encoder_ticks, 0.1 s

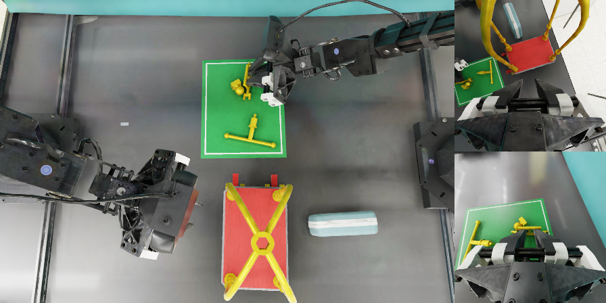R joints -32 26 31 -52 -24 34, 204 -13 23, 10 77 -63, 99 -13 0, 14. L joints -18 -9 35 2 28 -3, -119 83 173, -17 -57 -81, -96 27 1, 30. Camera -134 3 680, 23 5 -97, 2 -100 -4
1685,2339,2400,1452,1778,2439,14,1847,1944,2444,2067,2370,2016,30

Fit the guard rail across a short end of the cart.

1688,2340,2398,1449,1777,2441,14,1847,1944,2444,2067,2370,2016,30
